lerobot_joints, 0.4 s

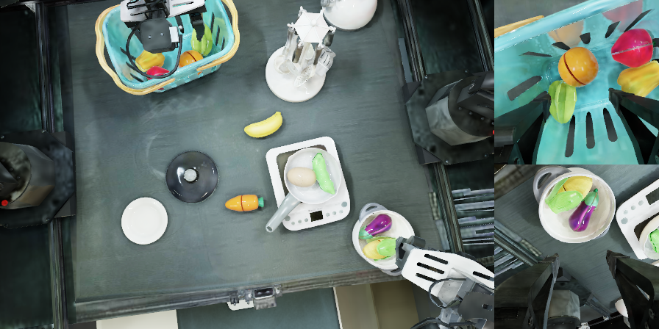R joints 55 2 16 -9 83 -2, -241 -267 153, 24 1 -97, 47 87 12, 50. L joints 37 20 0 -13 72 131, 229 93 99, -20 -10 -98, 0 100 -10, 61. Camera -132 11 712, 14 -2 -99, -14 -99 0
{"right_j1.pos": 55.3, "right_j2.pos": 2.0, "right_j3.pos": 15.6, "right_j4.pos": -8.6, "right_j5.pos": 82.8, "right_j6.pos": -2.4, "right_grip.pos": 79, "left_j1.pos": 36.6, "left_j2.pos": 20.3, "left_j3.pos": -0.4, "left_j4.pos": -12.6, "left_j5.pos": 71.5, "left_j6.pos": 131.0, "left_grip.pos": 97}

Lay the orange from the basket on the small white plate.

{"right_j1.pos": 55.3, "right_j2.pos": 2.0, "right_j3.pos": 15.6, "right_j4.pos": -8.6, "right_j5.pos": 82.8, "right_j6.pos": -2.4, "right_grip.pos": 79, "left_j1.pos": 35.8, "left_j2.pos": 21.4, "left_j3.pos": 0.6, "left_j4.pos": -13.1, "left_j5.pos": 70.3, "left_j6.pos": 131.7, "left_grip.pos": 98}
